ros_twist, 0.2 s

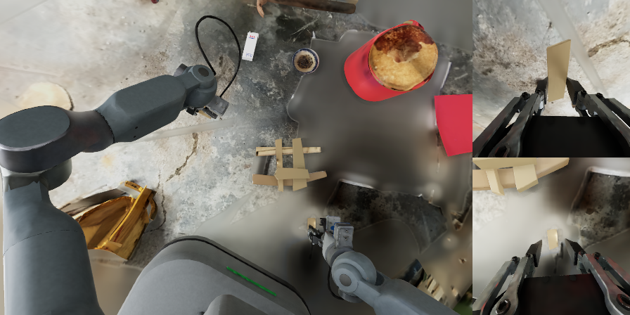R 258 -150 73, 14 7 -99, 42 -91 0, 48. L 430 414 75, 0 17 -99, -100 2 0, 32. Camera 295 184 1011, 5 2 -100, 47 -88 0

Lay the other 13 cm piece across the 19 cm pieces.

right_twist: {linear: {x: -0.041, y: -0.020, z: 0.002}, angular: {x: -0.02, y: 0.04, z: 0.16}}
right_gripper: {position: 0.049}
left_twist: {linear: {x: 0.000, y: 0.000, z: 0.000}, angular: {x: 0.00, y: 0.00, z: 0.00}}
left_gripper: {position: 0.000}
